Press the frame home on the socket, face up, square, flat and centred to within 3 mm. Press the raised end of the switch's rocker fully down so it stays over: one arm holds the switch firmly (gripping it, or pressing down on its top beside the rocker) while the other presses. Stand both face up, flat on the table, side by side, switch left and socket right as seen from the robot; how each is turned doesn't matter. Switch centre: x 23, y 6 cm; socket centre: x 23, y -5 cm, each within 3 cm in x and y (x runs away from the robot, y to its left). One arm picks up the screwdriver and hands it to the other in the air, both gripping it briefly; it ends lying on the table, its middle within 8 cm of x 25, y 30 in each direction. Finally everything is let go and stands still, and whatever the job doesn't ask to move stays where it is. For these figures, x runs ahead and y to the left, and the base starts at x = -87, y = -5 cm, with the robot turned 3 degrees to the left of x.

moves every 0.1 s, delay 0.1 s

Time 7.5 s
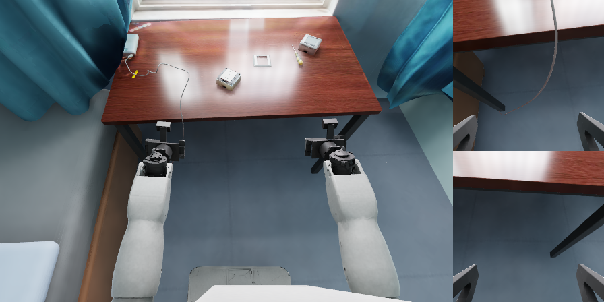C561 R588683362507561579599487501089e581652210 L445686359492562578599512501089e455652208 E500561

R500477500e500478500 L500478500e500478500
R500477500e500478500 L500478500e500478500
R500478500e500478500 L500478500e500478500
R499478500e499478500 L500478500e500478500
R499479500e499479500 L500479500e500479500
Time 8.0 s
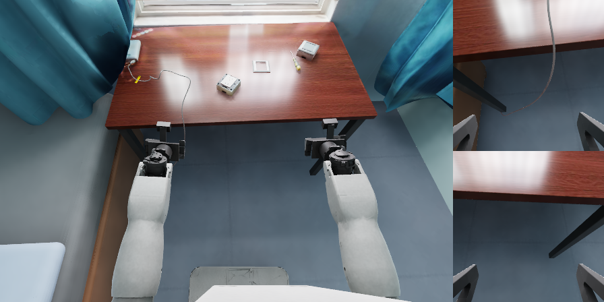C562 R587681360508561579599487500089e578650209 L443684358492562578599512500089e452650207 E500561

R499486500e500486500 L500486500e500486500
R500492500e500493500 L500493500e500493500
R500497500e500497500 L499497500e500497500
Re500499500 Le500498500
Re499499500 Le500499500
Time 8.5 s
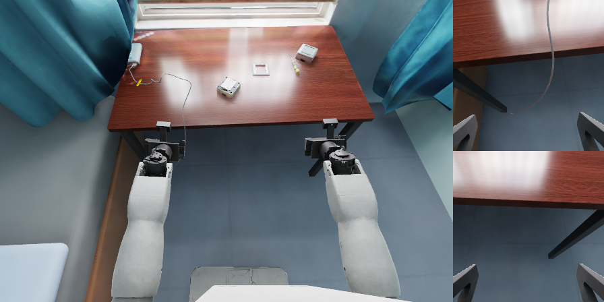C562 R587683361508561579599487500089e578652210 L443686359493562578599512500089e453652209 E500561

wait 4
B505500500
B510500500
B515500500
B518500500
B519501500
B520501500
B520501500
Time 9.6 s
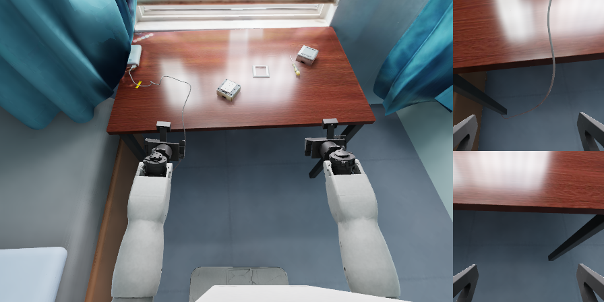C561 R589681359508561579599487499089e579649208 L445684358493562578599512499089e453649208 E500561

B520501500
B520501500
B520501500
B520501500
B520501500
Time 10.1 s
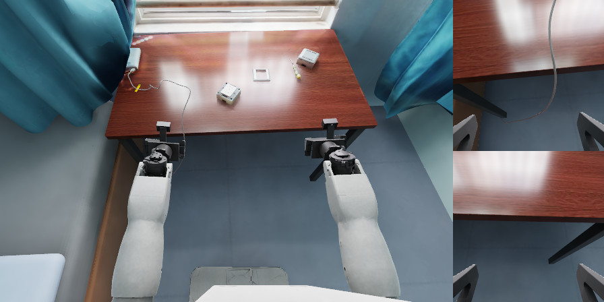C561 R587682362508561579599487500089e578650211 L443685360493562578599512500089e452650210 E500561

B520502500
B520502500
B520502500
B520502500
B520502500
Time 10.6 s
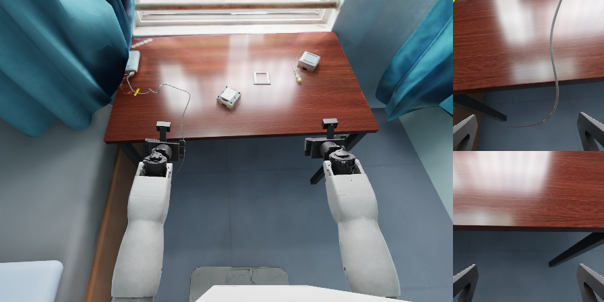C561 R588681363509561579599487499089e577649212 L444684363494562578599512498089e451649212 E500561

B519502500
B519502500
B519502500
B520502500
B520502500
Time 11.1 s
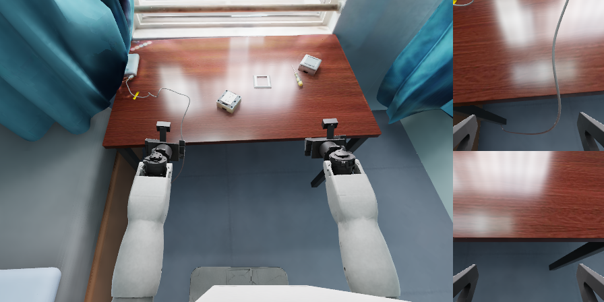C561 R589683361508561579599487499089e579651210 L445685360493562578599512499089e453651209 E500561

B520502500
B520502500
B520502500
B520501500
B520501500
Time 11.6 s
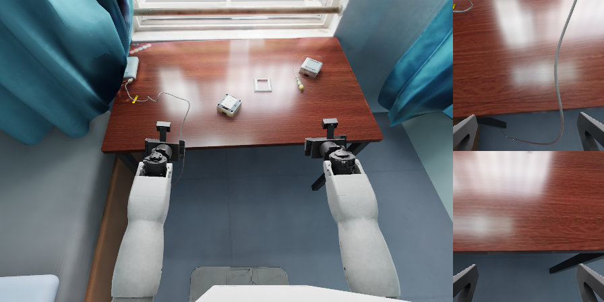C562 R590683358508561579599487499089e580652207 L446686358493562578599512499089e454652207 E500561

B520502500
B520502500
B520502500
B520502500
B520502500
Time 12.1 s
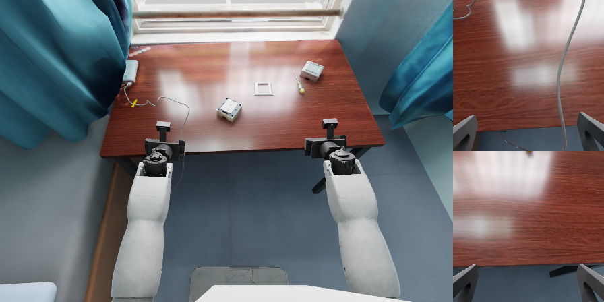C561 R588680362508561579599487500089e579649211 L444683360493562578599512500089e453649210 E500561

B520502501
B520502500
B520502500
B520502500
B519502500
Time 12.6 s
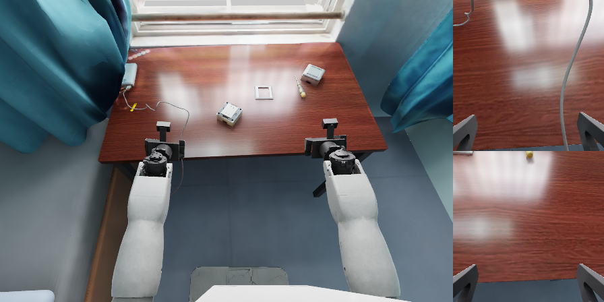C562 R587682364508561579599487501089e579650213 L443685362492562578599512500089e453650212 E500561

B519501500
B519501500
B520501500
B520502500
B520502500
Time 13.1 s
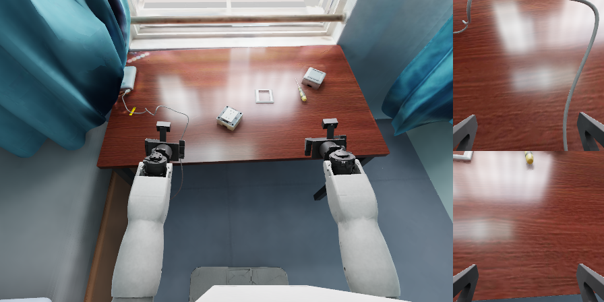C562 R587683361508561579599487500089e578652210 L443686360493562578599512499089e452652209 E500561

B520502500
B520502500
B520502500
B520502500
B520502500
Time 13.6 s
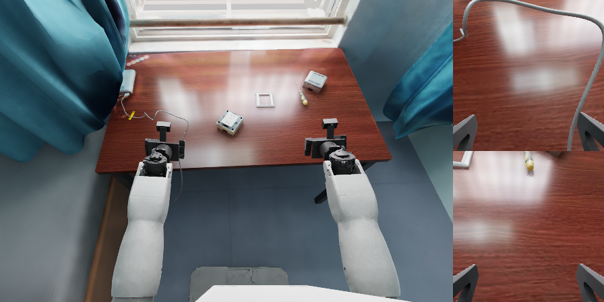C561 R591681362509561579599487499089e580650211 L447684362493562578599512499089e454650211 E500561

B520502500
B520502500
B520502500
B520502500
B520501500
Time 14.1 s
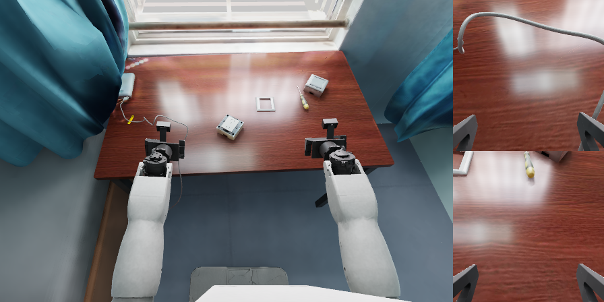C561 R589678360509561579599487499089e579647209 L445681360493562578599512499089e453647210 E500561

B520501500
B520502500
B520502500
B520502500
B519502500
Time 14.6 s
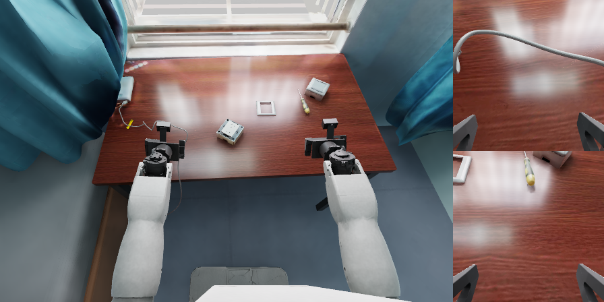C561 R589681363508561579599487499089e579650212 L445684362493562578599512499089e453650212 E500561

B519502500
B519502500
B520502500
B520502500
B520502500
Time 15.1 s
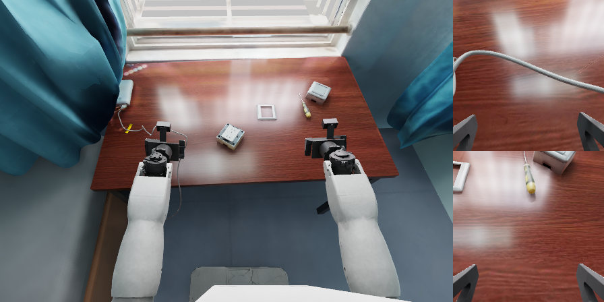C561 R585681367508561579599487499089e575650216 L441684366493562578599512499089e449650216 E500561

B520501500
B520501500
B520501500
B520502500
B520502500
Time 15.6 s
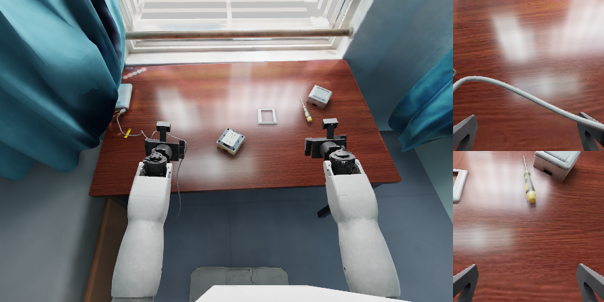C561 R589680363508561579599487500089e580649212 L445683361493562578599512500089e454649211 E500561

B520502500
B520502500
B520502500
B520502500
B520502500
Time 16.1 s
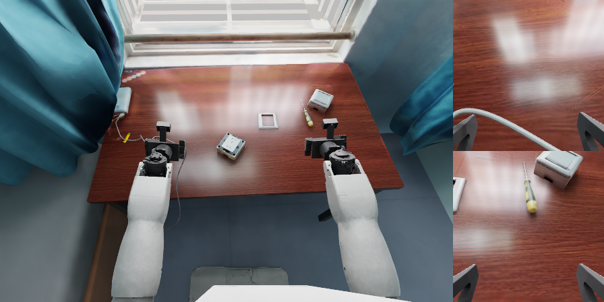C562 R587683360509561579599487499089e576651209 L443685360493562578599512499089e450651209 E500561

B520502500
B520502500
B520502500
B519502500
B519502500
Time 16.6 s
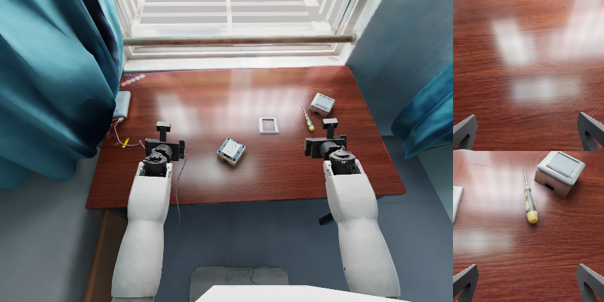C562 R588683361508561579599487499089e578651210 L444686360493562578599512499089e452651210 E500561

B519502500
B520501500
B520501500
B520502500
B520502500
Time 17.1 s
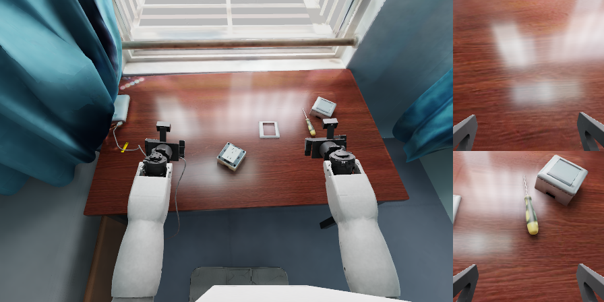C562 R584683359508561579599487499089e574651208 L440685358493562578599512499089e448651207 E500561

B520502500
B520502500
B520502500
B520502500
B520502500
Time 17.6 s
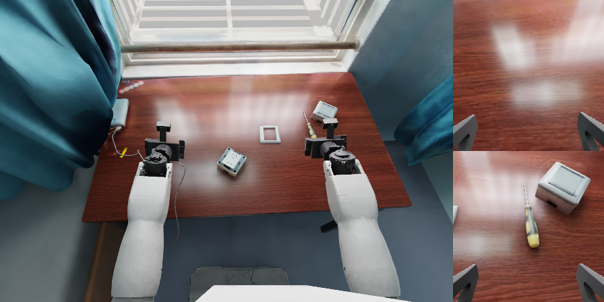C561 R587683362509561579599487499089e576651211 L443686361493562578599512499089e451651211 E500561

B520502500
B520501500
B520501500
B520502500
B515502500
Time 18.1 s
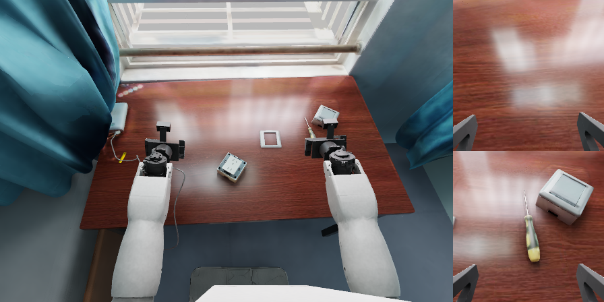C561 R589683362508561579599487500089e579652211 L445686361493562578599512499089e453652210 E500561

B510501500
B505501500
hold
hold
hold
R501501503498499501463
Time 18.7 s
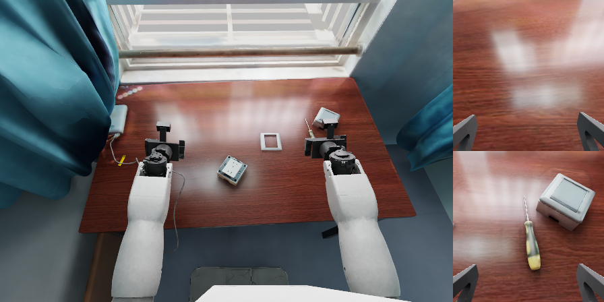C562 R588679360507561579599487501089e580648210 L444682358492562578599512500089e454648207 E500561

R503504506495498502463
R507509511491496503478
R511509516489494503500
R514509519488494503500
R515508519489495503500
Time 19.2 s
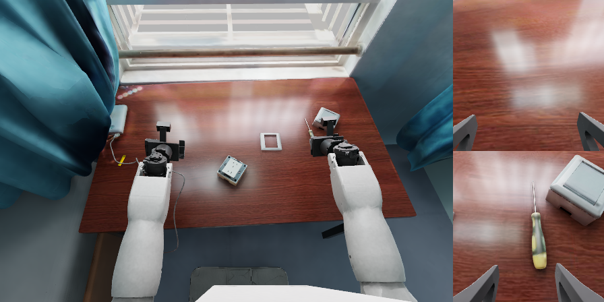C562 R589685363498572569599494509051e585647217 L444682358492562578599512500089e454648207 E500561

R509504513493497502500
R506505510495497501500
R503508508494497502500
R503509504494498502500
R506505504
